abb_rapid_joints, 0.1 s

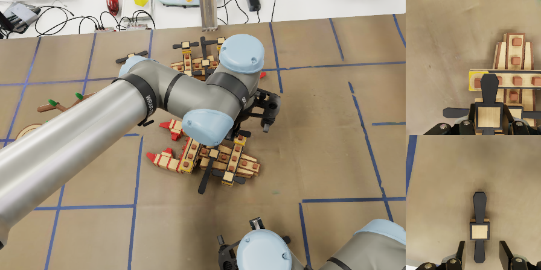R joints 126 -102 142 -127 -101 -72, 189 -130 76, 6 -18 -98, 95 30 0, 42. L joints -120 -116 -89 -65 91 79, 489 -65 131, 0 0 -100, -94 33 0, 31. Camera 181 -18 786, 41 5 -91, -2 -100 -7
T_ROB_R: MoveAbsJ [125.5,-102.0,142.4,-127.5,-100.6,-71.6], vmax, fine, tool0;
T_ROB_R: g_MoveTo 41.8;
T_ROB_L: MoveAbsJ [-120.4,-116.2,-89.0,-65.1,90.5,79.3], vmax, fine, tool0;
T_ROB_L: g_MoveTo 31.2;

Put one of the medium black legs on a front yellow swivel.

T_ROB_R: MoveAbsJ [125.5,-102.0,142.4,-127.6,-100.6,-71.7], vmax, fine, tool0;
T_ROB_L: MoveAbsJ [-122.1,-119.5,-86.7,-64.1,90.5,77.9], vmax, fine, tool0;
T_ROB_L: g_MoveTo 0.0;
